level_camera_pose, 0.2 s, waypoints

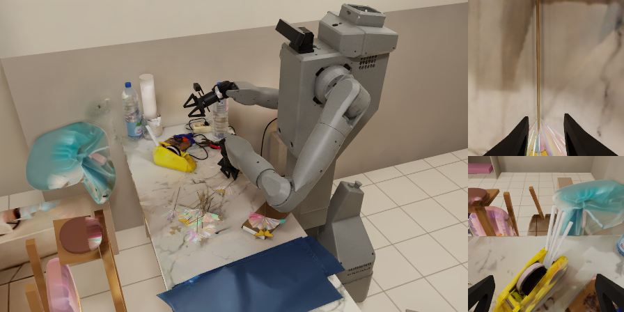R -220 1025 1883, -88 37 -31, -33 0 94, 89. L -9 1255 1660, 7 99 12, 85 0 -53, 31. Camera 1300, 0 56 83, 100 0 0
R445756721412537469467500594089 L498814665507599512585500447031

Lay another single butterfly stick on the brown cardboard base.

L497815668508599512584500446032
